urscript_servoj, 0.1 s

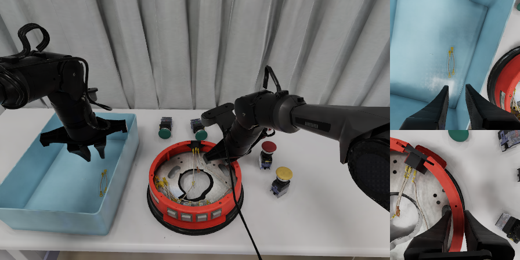R joints 24 124 -89 -1 41 -5, 451 -100 62, 32 12 -94, 47 -88 5, 17. L joints -14 112 -90 2 67 -30, 402 203 132, 14 2 -99, 23 -97 2, 23. Camera -2 -16 552, 75 0 -66, -1 -100 -1
servoj([0.4191, 2.1644, -1.5608, -0.0175, 0.7208, -0.0829]) # right
rq_move(211) # right
servoj([-0.2492, 1.9540, -1.5763, 0.0342, 1.1701, -0.5161]) # left
rq_move(198) # left

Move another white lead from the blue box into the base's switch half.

servoj([0.4132, 2.1711, -1.5621, -0.0091, 0.7370, -0.0674]) # right
rq_move(223) # right
servoj([-0.1248, 2.0404, -1.5934, 0.0242, 1.1502, -0.2958]) # left
rq_move(113) # left
